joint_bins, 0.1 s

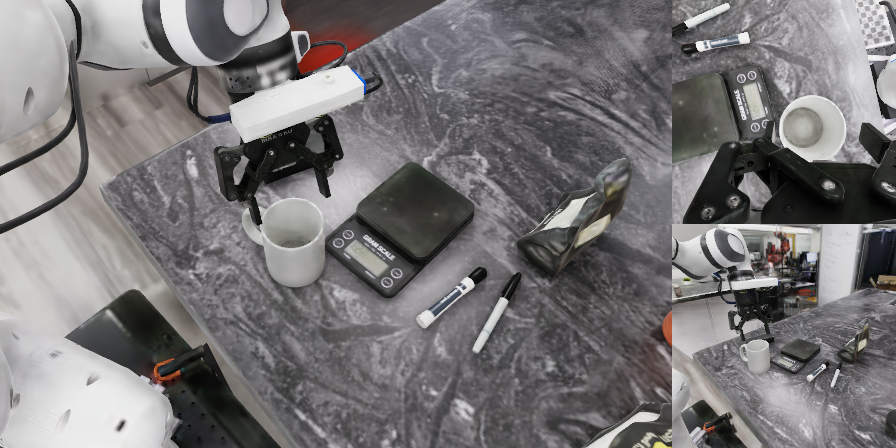R joints 20 -26 -1 -143 -19 100 -49, 336 33 125, -14 -40 -91, -96 27 3, 87. Camera 45 -351 779, 39 42 -82, 72 -69 0

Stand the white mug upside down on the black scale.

133 133 137 129 124 124 131 255
